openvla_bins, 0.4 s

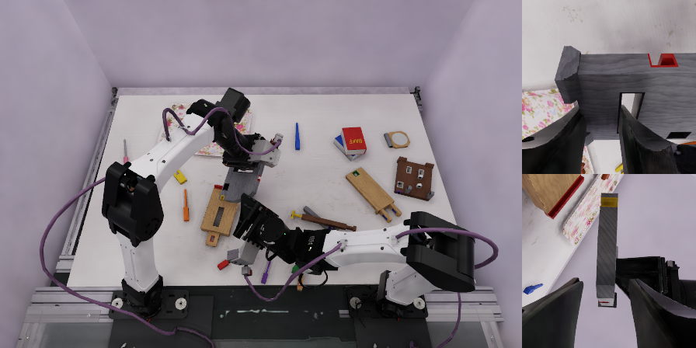R -30 77 897, -64 -35 68, -53 -45 -72, 42. L -39 -31 956, 49 42 76, -28 91 -32, 32. Camera 952, 0 -53 -85

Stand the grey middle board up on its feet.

128 128 128 128 128 128 124 130 138 125 127 130 133 0
